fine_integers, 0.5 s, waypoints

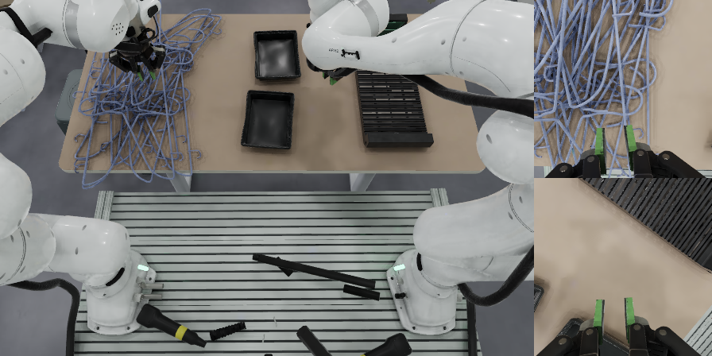R 482 -161 131, 5 -16 -99, -81 -58 5, 19. L 457 322 171, 7 2 -100, 15 -99 0, 20. Camera -192 7 945, 42 0 -91, 0 -100 0
48161,-16058,13146,26874,-13775,1749,1943,45674,32242,17098,-31204,-2385,-1124,1957

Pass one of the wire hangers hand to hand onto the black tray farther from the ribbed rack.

48113,-14666,13481,24664,-18496,605,2005,45547,30529,11132,-31321,-2841,-58,1972
